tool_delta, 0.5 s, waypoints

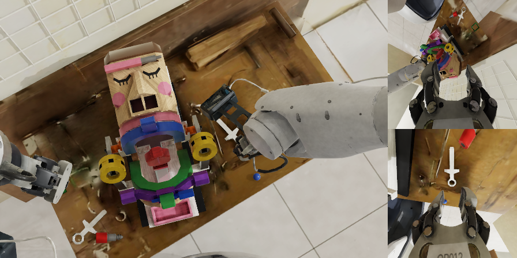R 113 1057 253, -12 99 12, 74 0 68, 35. L -215 726 124, 19 98 2, -93 17 33, 62. Camera 1114, 0 97 26, 100 0 0

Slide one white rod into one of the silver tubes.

R501500545500500500501 L500500500500500500501
